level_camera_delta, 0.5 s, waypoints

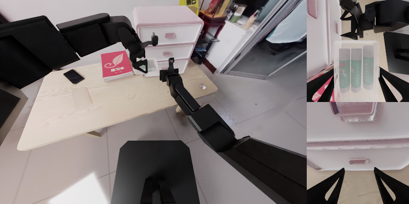R 97 413 485, -13 37 92, 99 -1 15, 74. L -43 297 394, 36 93 6, 16 0 -99, 90. Base. Camera 483, 1 87 50, 100 -1 0

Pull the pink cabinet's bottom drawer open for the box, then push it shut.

R486504528500498501501 L500500500500500500489
